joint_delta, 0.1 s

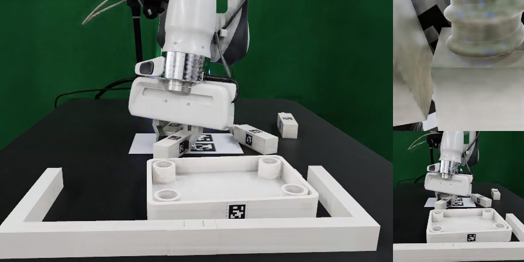R joints 15 29 -15 -163 4 201 77, 352 -41 21, 17 -14 -98, 55 83 -2, 44. Camera 1004 -89 232, -95 13 -28, 13 99 1

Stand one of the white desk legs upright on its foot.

R482496512496480508513499
